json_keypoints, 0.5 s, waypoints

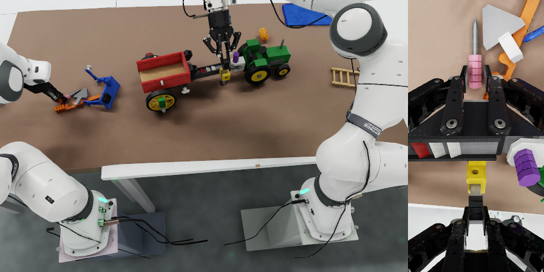R 440 -99 148, -62 -14 -77, 22 -98 0, 21. L 395 522 30, 17 -18 -97, -74 -68 0, 26. Camera -235 17 914, 44 -3 -90, -6 -100 0
{"right": {"points": [515.4, -81.8, 240.1, 436.0, -78.9, 147.8, 444.9, -118.8, 147.9]}, "left": {"points": [375.5, 543.9, 146.0, 378.5, 506.7, 29.7, 412.4, 538.0, 29.7]}}

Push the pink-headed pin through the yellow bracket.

{"right": {"points": [515.2, -81.8, 240.1, 438.1, -89.1, 147.9, 442.4, -108.7, 148.0]}, "left": {"points": [377.1, 545.3, 134.6, 379.5, 508.1, 18.2, 414.3, 539.1, 18.4]}}
